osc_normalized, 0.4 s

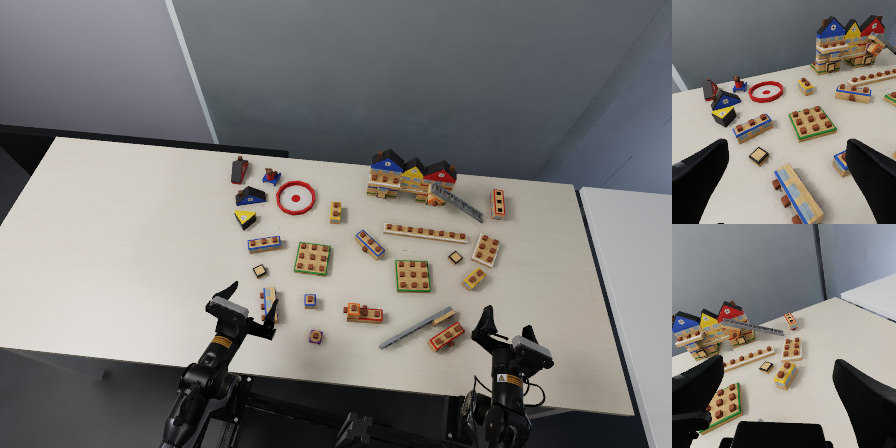R 183 -330 208, 97 -20 -15, -24 -91 -33, 97. L 186 243 179, 93 -23 -30, -27 -96 -9, 97. Camera -120 43 1056, 51 3 -86, 10 -99 3

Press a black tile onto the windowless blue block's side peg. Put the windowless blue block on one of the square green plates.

[0.156, 0.023, -0.054, -0.071, 0.405, 0.132, -1.00, 0.214, -0.236, -0.020, 0.117, 0.382, -0.160, -1.00]
